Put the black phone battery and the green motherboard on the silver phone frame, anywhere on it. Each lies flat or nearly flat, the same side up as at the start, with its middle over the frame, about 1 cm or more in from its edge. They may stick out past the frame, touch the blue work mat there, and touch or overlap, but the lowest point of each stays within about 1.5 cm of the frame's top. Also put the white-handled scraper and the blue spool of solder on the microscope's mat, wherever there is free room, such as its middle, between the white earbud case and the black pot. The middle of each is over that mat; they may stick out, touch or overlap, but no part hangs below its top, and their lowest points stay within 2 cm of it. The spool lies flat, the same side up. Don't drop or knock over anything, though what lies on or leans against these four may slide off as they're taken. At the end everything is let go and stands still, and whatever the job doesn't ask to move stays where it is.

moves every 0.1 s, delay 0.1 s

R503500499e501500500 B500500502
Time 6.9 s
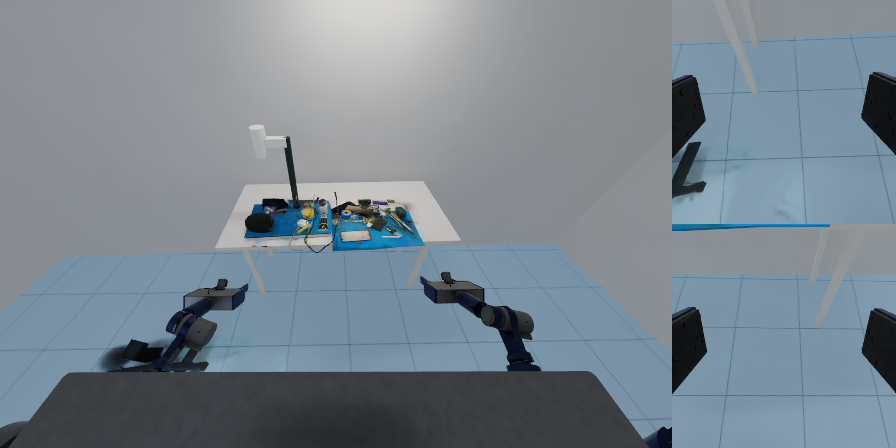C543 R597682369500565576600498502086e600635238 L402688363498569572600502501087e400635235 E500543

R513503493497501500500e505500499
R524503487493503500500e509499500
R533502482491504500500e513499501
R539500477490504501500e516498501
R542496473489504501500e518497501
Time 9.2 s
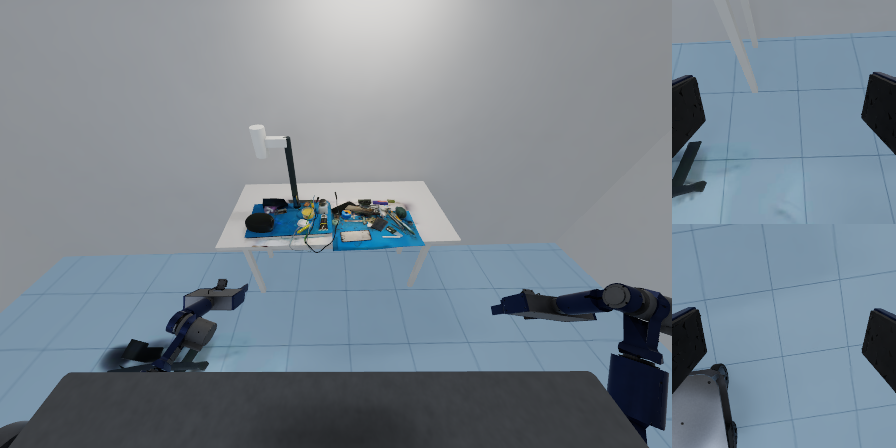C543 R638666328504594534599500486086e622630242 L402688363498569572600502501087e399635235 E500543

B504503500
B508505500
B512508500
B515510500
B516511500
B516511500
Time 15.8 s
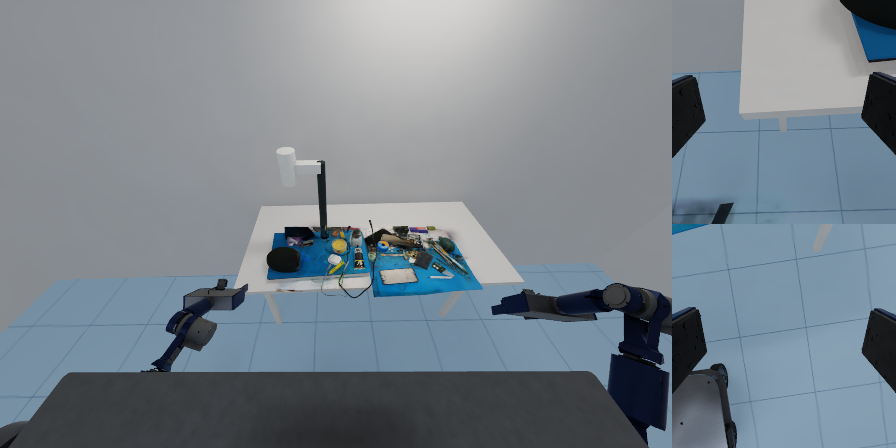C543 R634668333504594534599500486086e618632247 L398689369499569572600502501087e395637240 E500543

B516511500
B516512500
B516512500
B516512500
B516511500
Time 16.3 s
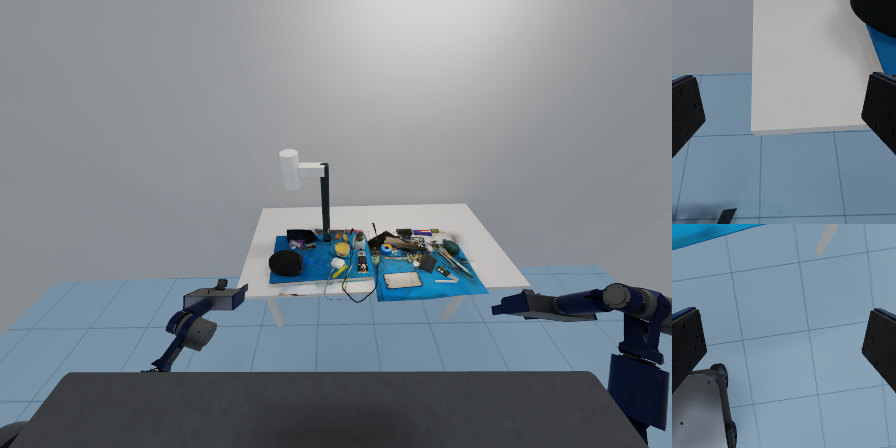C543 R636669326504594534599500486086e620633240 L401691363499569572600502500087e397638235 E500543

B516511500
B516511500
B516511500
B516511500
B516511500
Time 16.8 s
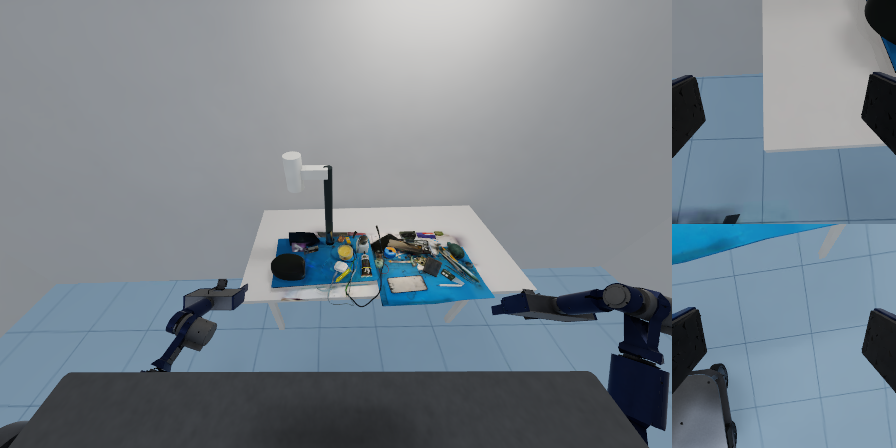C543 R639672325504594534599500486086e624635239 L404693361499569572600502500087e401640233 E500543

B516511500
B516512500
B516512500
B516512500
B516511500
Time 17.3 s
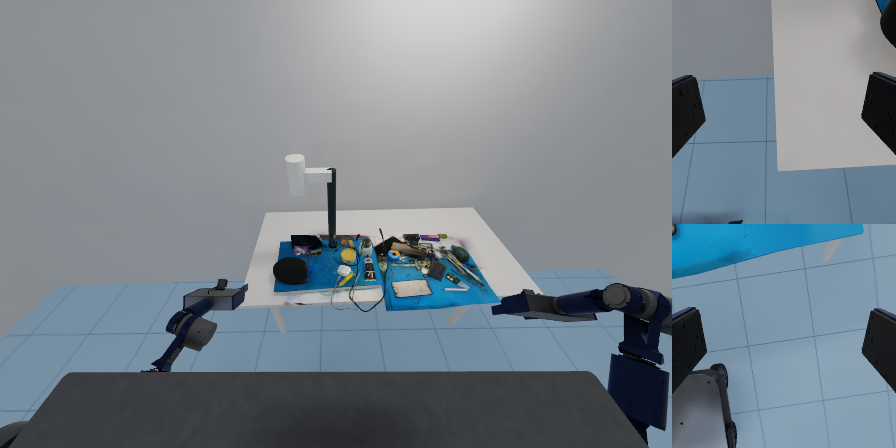C542 R639667333504594534599500486086e623630247 L403688369498569572600502501087e400636241 E500543

B516511500
B515511500
B515511500
B516511500
B516511500
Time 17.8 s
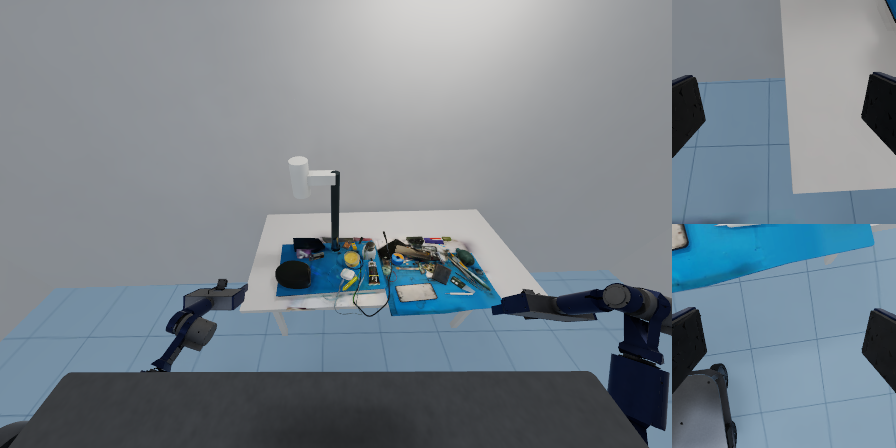C542 R638667331504594534599500487086e623631245 L402688365498569572600502501087e400636237 E500543

B516511500
B516512500
B516512500
B516512500
B516511500
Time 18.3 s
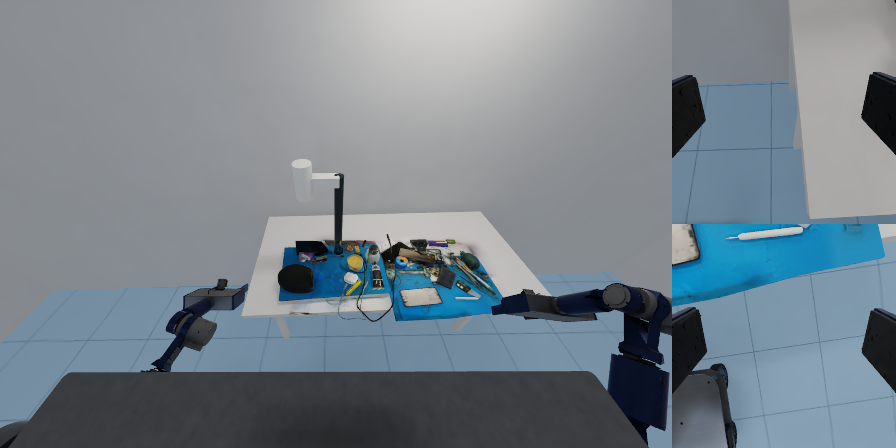C543 R635669329505594534599500485086e618633243 L400691367499569572600502499087e395638239 E500543

B516511500
B516511500
B516511500
B516511500
B516511500
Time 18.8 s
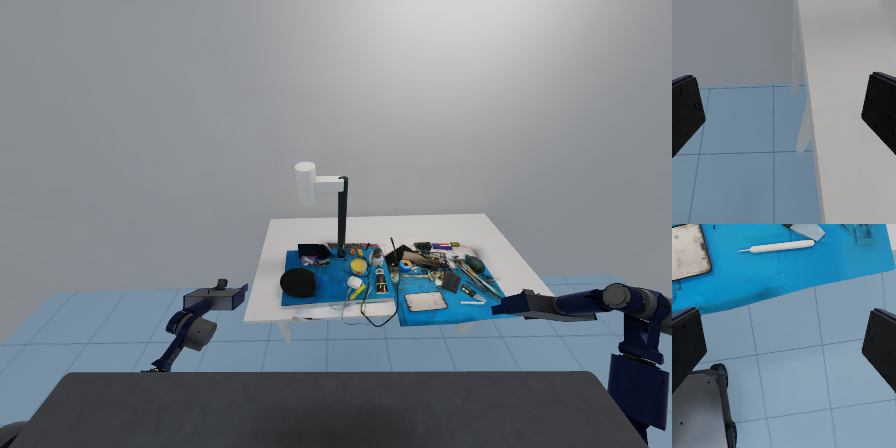C542 R634670333504594534599500487086e619634246 L398692366498569572600502501087e396639238 E500543

B516511500
B516512500
B516512500
B516512500
B516511500
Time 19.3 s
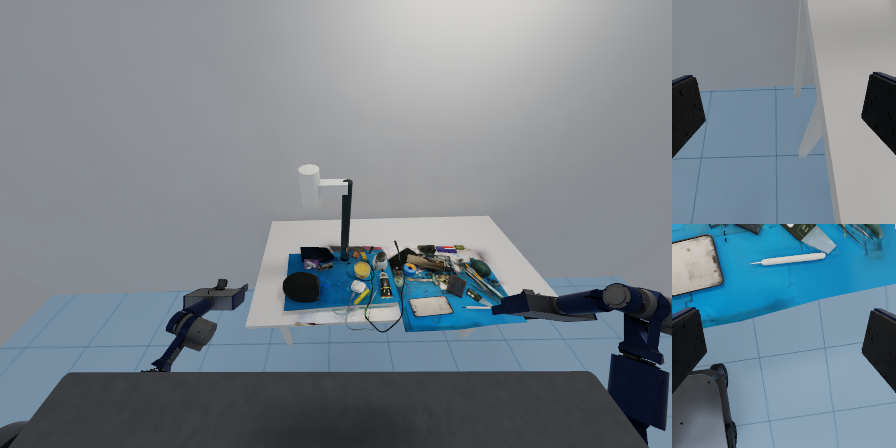C543 R638668326504594534599500486086e622632240 L402690363499569572600502500087e399637234 E500543

B516511500
B516511500
B516511500
B516511500
B516511500
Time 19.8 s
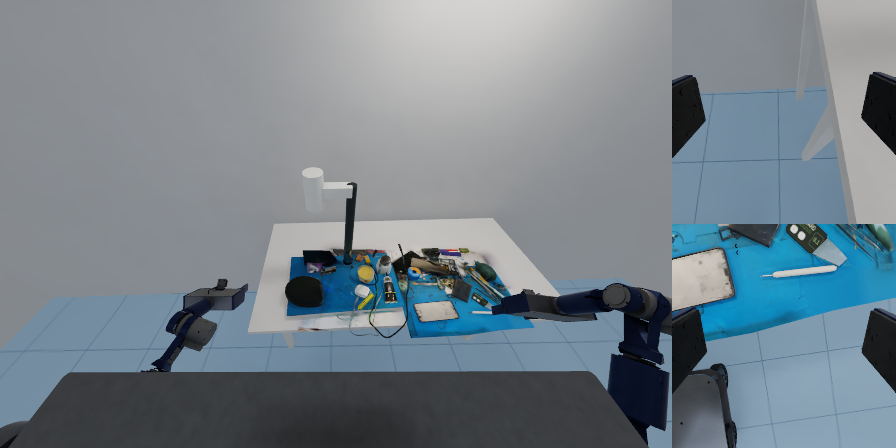C543 R634668327505594534599500485086e617632241 L398690365499569572600502500087e394637237 E500543

B516511500
B516512500
B516512500
B516512500
B516511500
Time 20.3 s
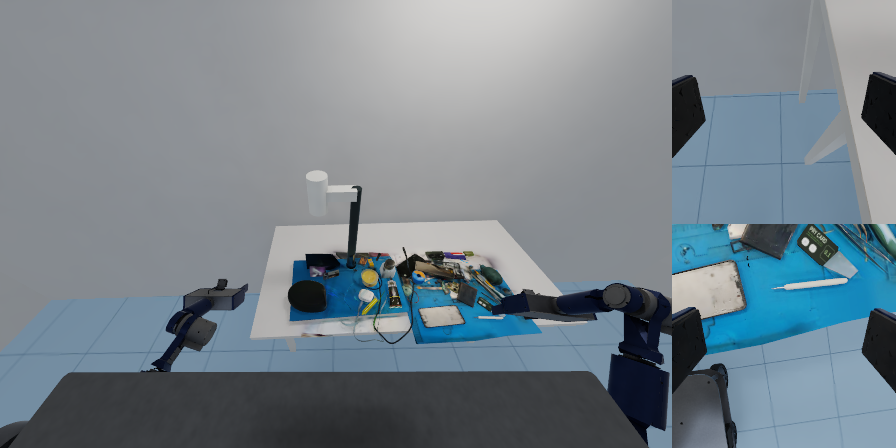C543 R637668329504594534599500486086e621632243 L401690366499569572600502500087e398637237 E500543

B516511500
B516511500
B516511500
B516511500
B516511500
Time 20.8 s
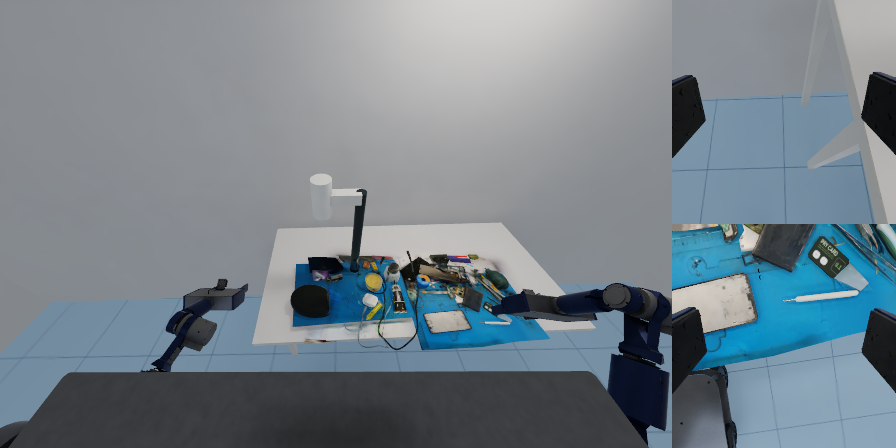C543 R633668334504594534599500487086e618631247 L397689369498569572600502501087e395637240 E500543

B516512500
B516512500
B516512500
B516511500
B516511500
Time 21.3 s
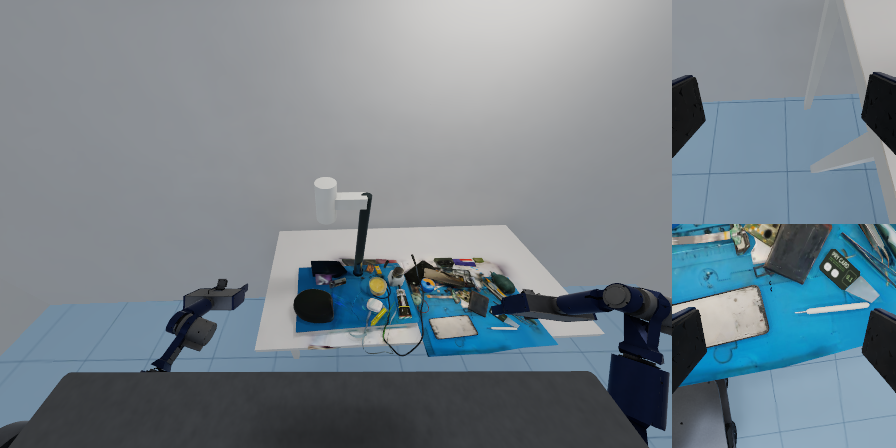C543 R640670330504594534599500486086e625633244 L404691366499569572600502501087e402639238 E500543

B516511500
B516511500
B516511500
B516511500
B516512500
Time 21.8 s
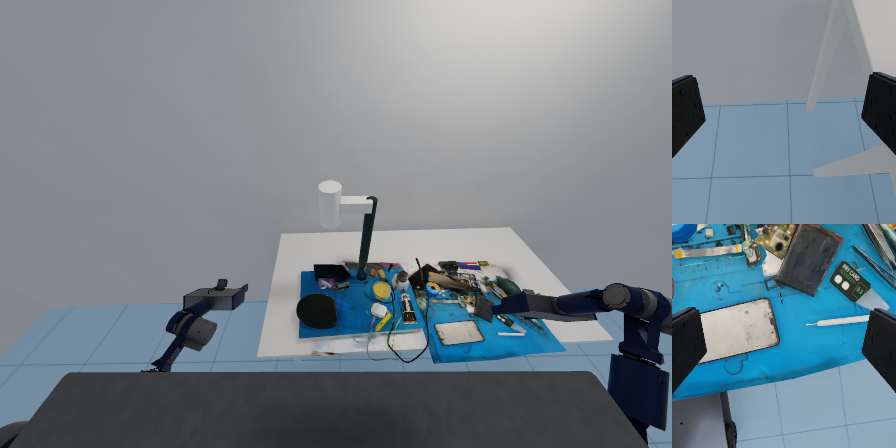C542 R637667333505594534599500485086e620631247 L401688372500569572600502499087e397636244 E500543

B516512500
B516512500
B516511500
B516511500
B516511500
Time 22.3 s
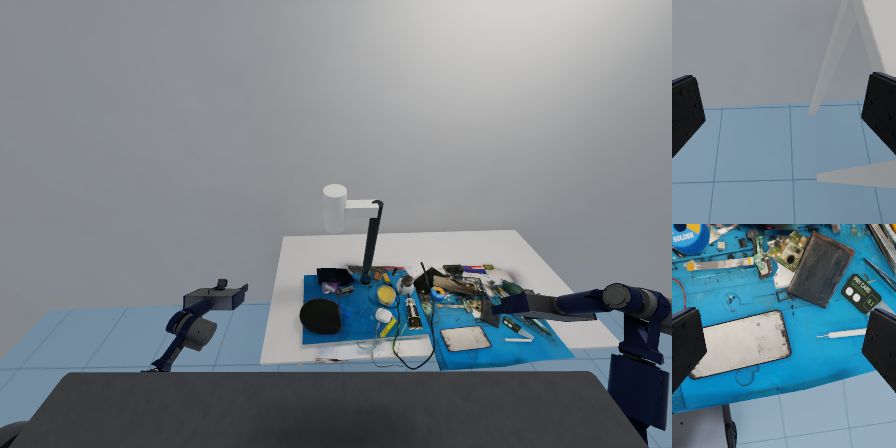C543 R635667326504594534599500486086e619631240 L399689362499569572600502500087e396636233 E500543

B516511500
B516511500
B516511500
B516511500
B516512500
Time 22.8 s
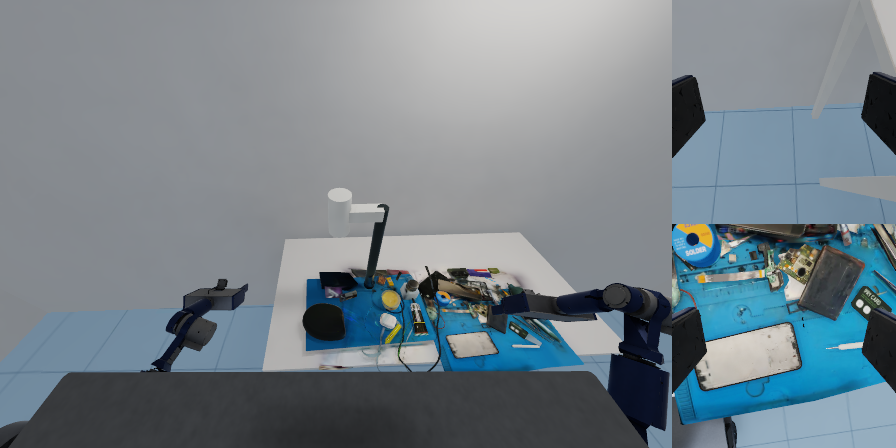C543 R637672332504594534599500488086e623636245 L400693363497569572600502503087e400641234 E500543

B512509500
B508506500
B504503500
hold
hold
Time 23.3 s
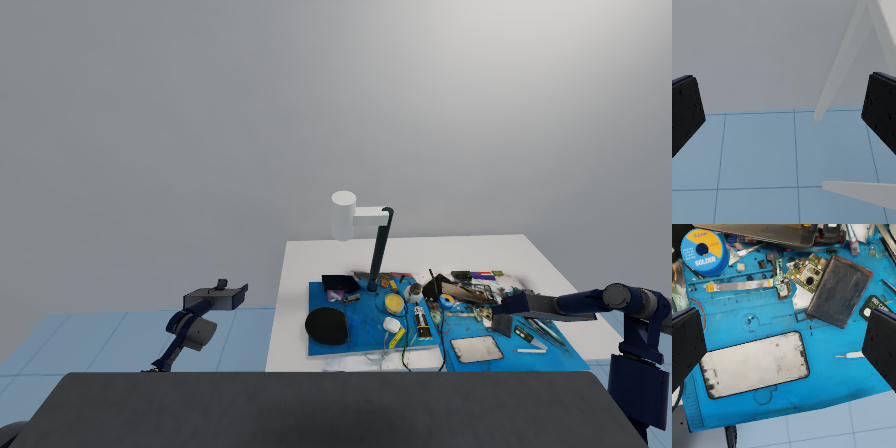C543 R638668327504594534599500486086e622632242 L402690363499569572600502501087e399637235 E500543

hold
R501501502e501499502
R506505505499502501500e502499506
R512510510498505503500e502498513
R517515514497507504500e503496518
R521519516496509505500e504495522
R523522517495510505500e505493525
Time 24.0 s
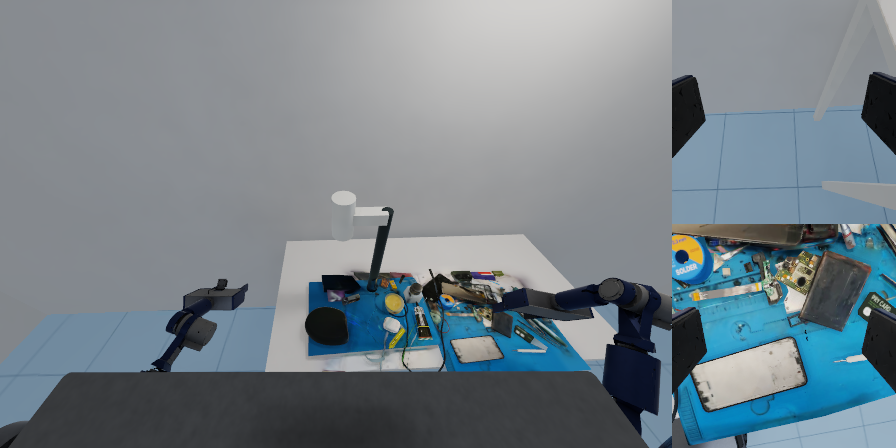C543 R644675332502596529597505476086e623630248 L402690363499569572600502501087e399637235 E500543

R523526516494510505500e505492527
R522528513493509505500e505490527
R520529509493509504500e505489527
R518528506492509504500e505488526
R515527503491508504500e505486526
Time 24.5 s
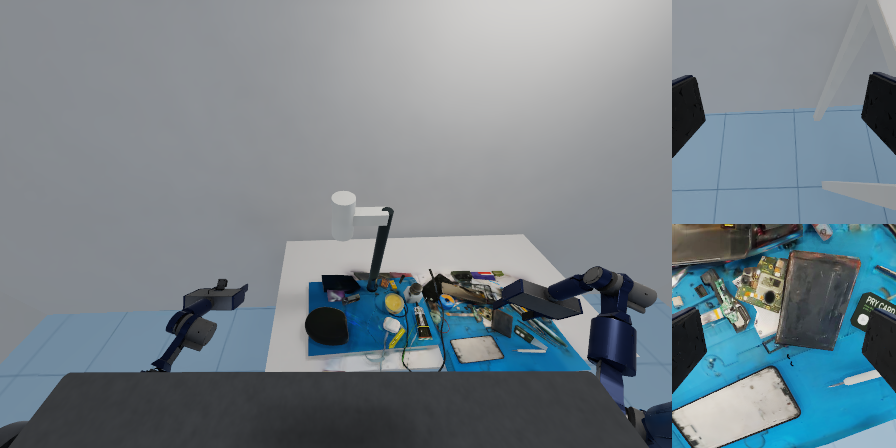C543 R655691337497599516591509459086e626626261 L402690363499569572600502501087e399637235 E500543

R512523500492507503500e505487523
R508520497493505502500e504488519
R506516496493504501500e503490516
R504512496495503501500e503491512
R503506498497502501500e502495507
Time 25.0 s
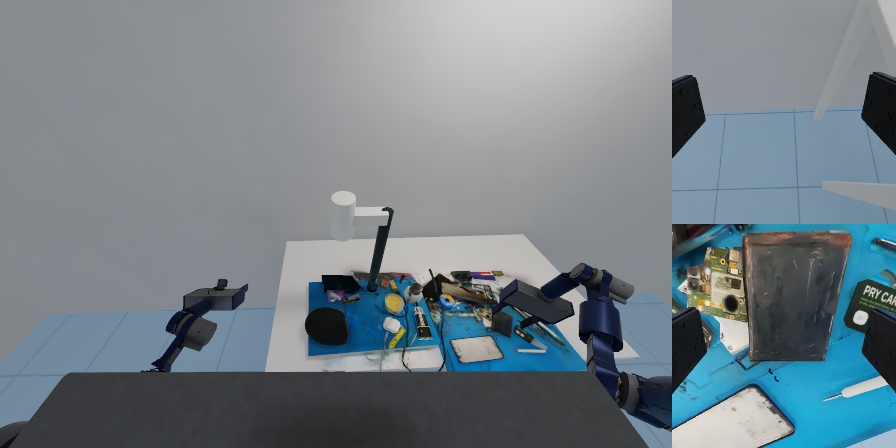C543 R659700337494600504586507450086e628620271 L402690363499569572600502501087e399637235 E500543

R501502499e500498503
hold
hold
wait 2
R501504502501499500500
R501509504
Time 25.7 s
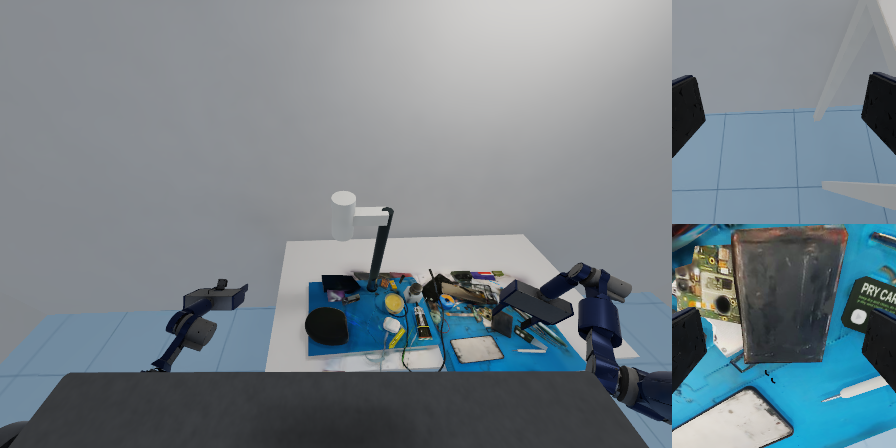C543 R660702336494600503586507449086e628619273 L402690363499569572600502501087e399637235 E500543

R500514503
R500516501
R500517500
R500517500
R500510500500500500474
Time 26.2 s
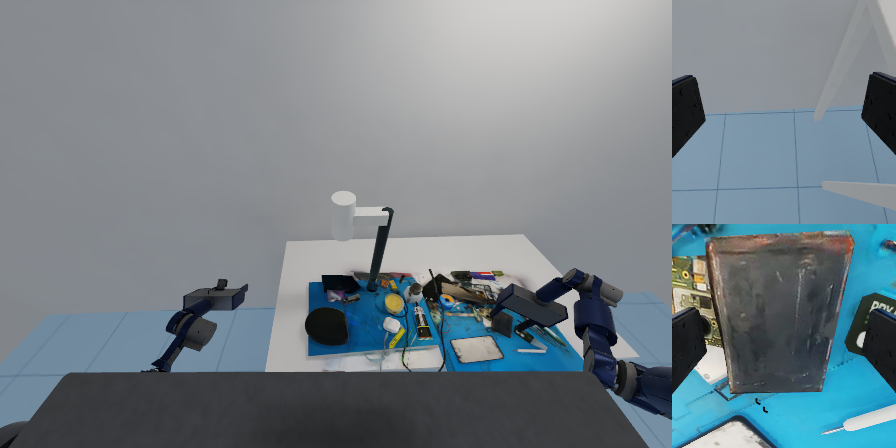C543 R661710337494600503586507449086e628618275 L402690363499569572600502501087e399637235 E500543

R500502500500500500474
R499500500500500500489
R499500500500500500492
R500500500500500500492
R500500501500500500492
R499487501
R500474500
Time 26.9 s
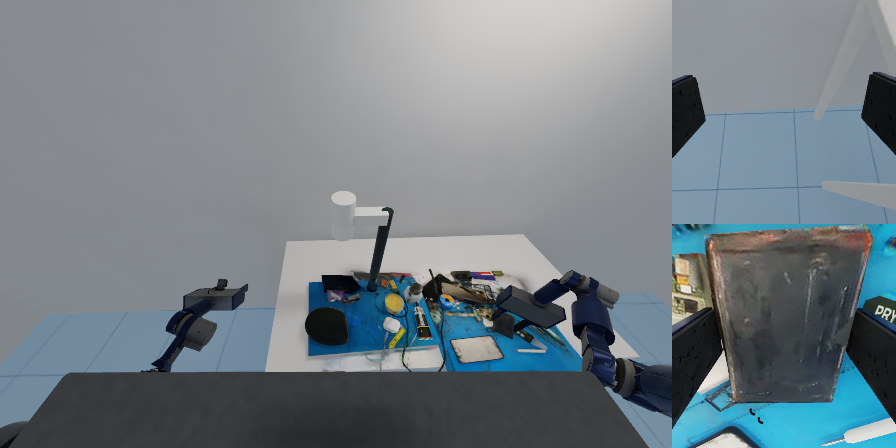C543 R661709337495600502586506450069e628618275 L402690363499569572600502501087e399637235 E500543

R501470500
R501472500
R501484500
R500496500
hold
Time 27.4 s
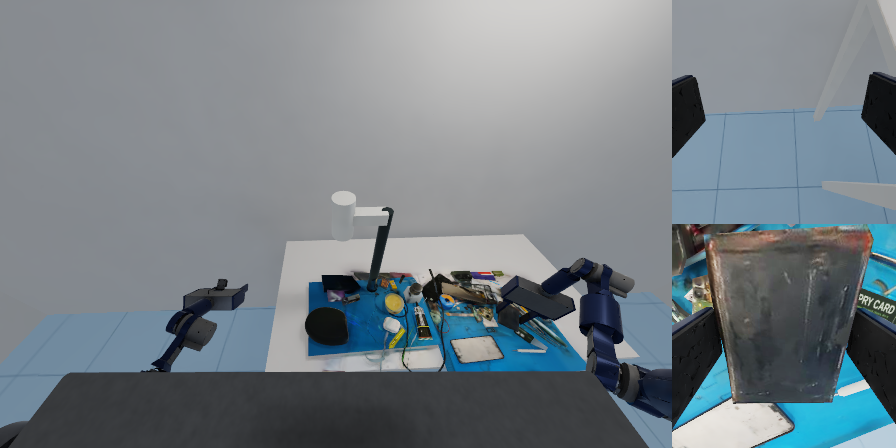C543 R660698338494600503587506450069e629618274 L402690363499569572600502501087e399637235 E500543

hold
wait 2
R499500499e499501499
R494502497499503499490e497504496
R487504494499507499490e493509492
R481505491498509499490e490513487
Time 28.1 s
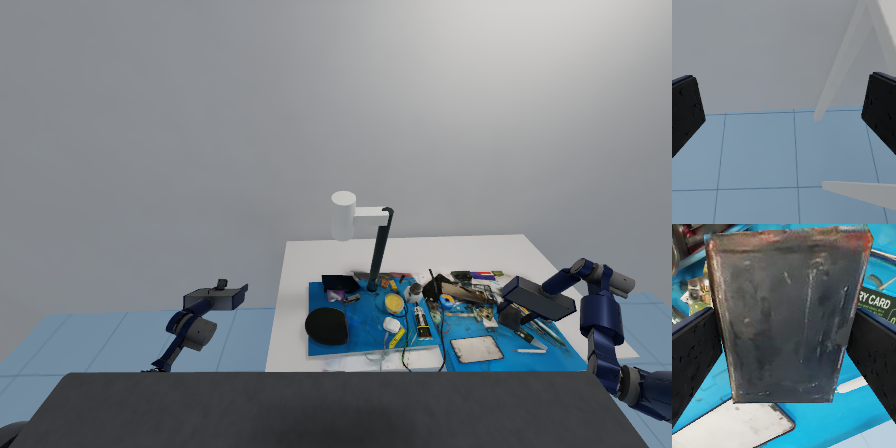C543 R658698337496600503583505445069e627620271 L402690363499569572600502501087e399637235 E500543

R475507487498511498490e487515484
R470506484498512498490e485517479
R465506480498513499490e483517477
R462505479498515499490e482517475
R459504477499516499490e481516474
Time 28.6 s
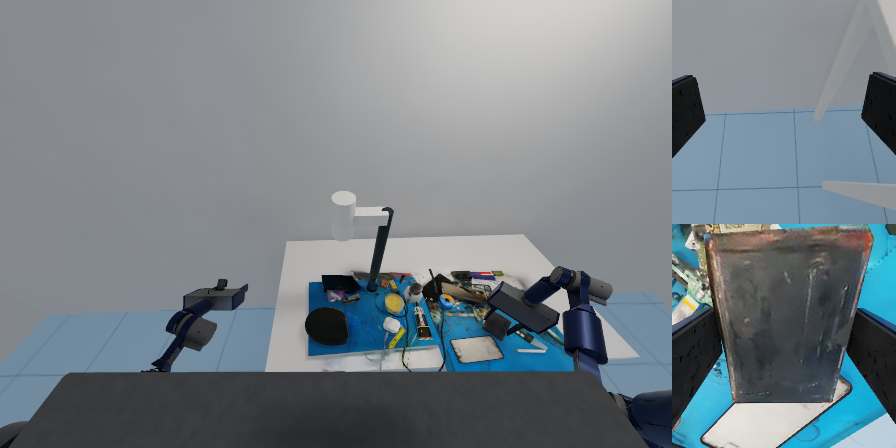C543 R642701329499600501566501425068e620628261 L402690363499569572600502501087e399637235 E500543

R460502477499515499490e481515472
R461500476499515499490e482512474
R463498477500514499490e483510474
R467498478500513500490e485508476
R474497482500511501490e487506480
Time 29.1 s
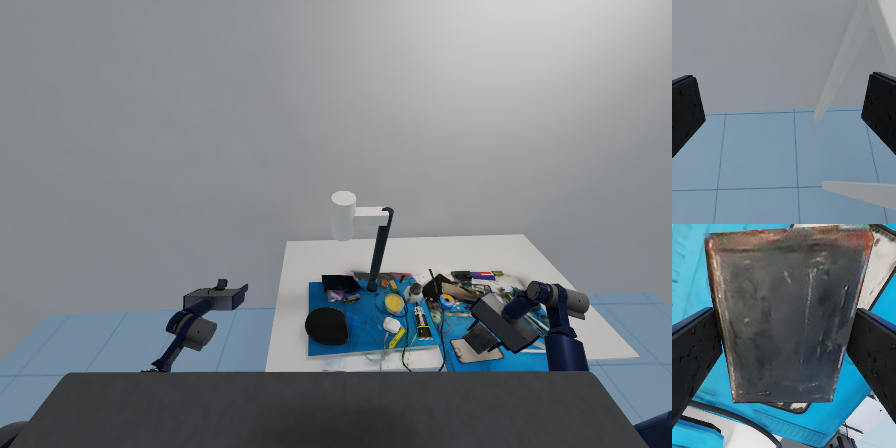C543 R622701317500600500543500410068e611634249 L402690363499569572600502501087e399637235 E500543

R480497486500508500490e490504485
R488498492500504500490e494502490
R496499497e498501496
hold
hold
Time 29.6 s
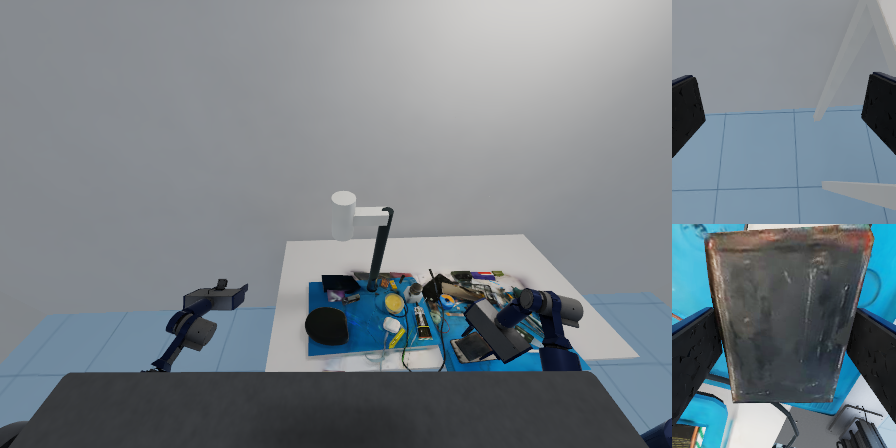C543 R617700313500600500536500407068e607636244 L402690363499569572600502501087e399637235 E500543

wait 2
R499505499500506500490
R499510500501511500490
R499514500501514500490
R499515499500516500490
R499515499500512500490
R499515500500508500490
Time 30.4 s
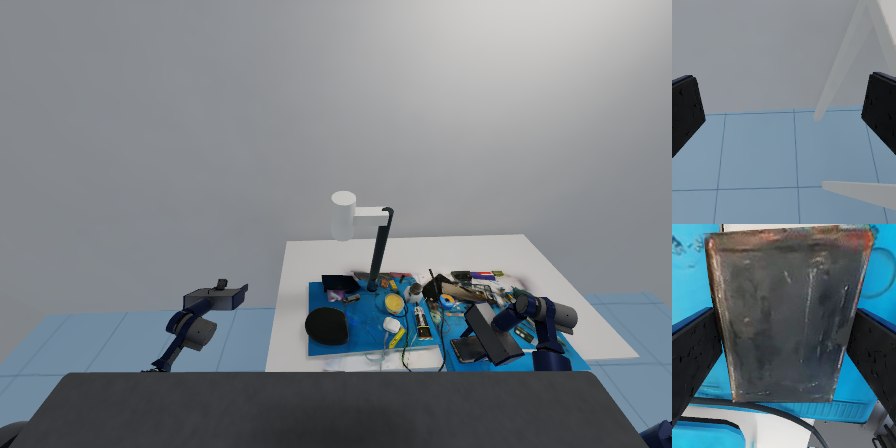C543 R616706313500600501514501401068e602637243 L402690363499569572600502501087e399637235 E500543

R499509500500504500514
R500502500500501500513
R501500500500500500505
hold
hold
